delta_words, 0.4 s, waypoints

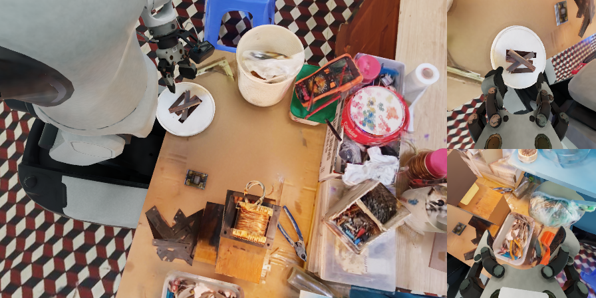R -36 626 -217, 80 57 18, 22 0 -98, 121. L -124 764 401, 21 79 -58, -54 -39 -74, 64. Camera 848, 0 97 26, 100 0 0

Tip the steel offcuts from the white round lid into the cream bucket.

L left 67 down 17 away 31 tipnear 13 ccw 26 tipleft 8 close 1
